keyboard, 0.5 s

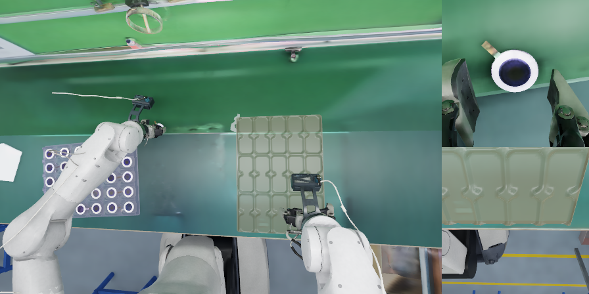R 139 679 -144, 0 100 8, 100 0 0, 125. L -373 817 128, 4 97 26, 98 0 -18, 62. Camera 835, -15 99 6, 99 15 0

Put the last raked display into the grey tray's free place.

R> z2 L> a1 f3 w1 x34
